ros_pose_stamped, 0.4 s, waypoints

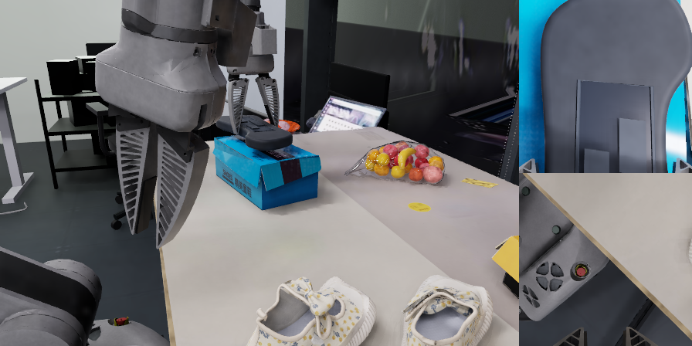R 326 -339 176, -17 12 -98, 76 -61 -21, 23. L 500 196 134, 5 -14 -99, -96 -28 0, 84. Camera 372 -697 358, 14 93 -35, 99 -15 0
right_pose: {position: {x: 0.3256, y: -0.3387, z: 0.1758}, orientation: {x: -0.896, y: -0.432, z: 0.051, w: 0.093}}
right_gripper: {position: 0.0228}
left_pose: {position: {x: 0.5004, y: 0.1957, z: 0.1338}, orientation: {x: 0.797, y: -0.599, z: 0.062, w: 0.043}}
left_gripper: {position: 0.0839}

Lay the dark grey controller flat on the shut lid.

right_pose: {position: {x: 0.3258, y: -0.3384, z: 0.1758}, orientation: {x: -0.896, y: -0.432, z: 0.050, w: 0.093}}
right_gripper: {position: 0.0240}
left_pose: {position: {x: 0.5029, y: 0.1919, z: 0.1217}, orientation: {x: 0.808, y: -0.585, z: 0.060, w: 0.044}}
left_gripper: {position: 0.0734}
